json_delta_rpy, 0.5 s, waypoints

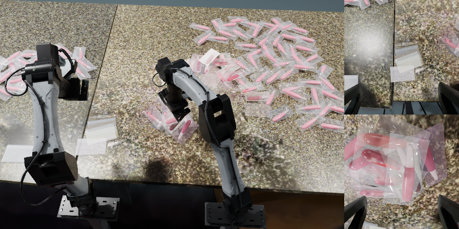R 372 -23 106, 2 3 -100, -83 -56 -4, 91. L 278 312 305, 46 1 -89, 2 -100 0, 98. Camera -357 -56 1102, 58 3 -81, 5 -100 0

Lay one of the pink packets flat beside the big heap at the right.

{"right": {"position": {"x": -1.0, "y": 0.5, "z": -45.0}, "rotation": {"roll": -0.3, "pitch": 1.0, "yaw": -10.7}, "grip": 0.92}, "left": {"position": {"x": 0.0, "y": 0.0, "z": 0.1}}}
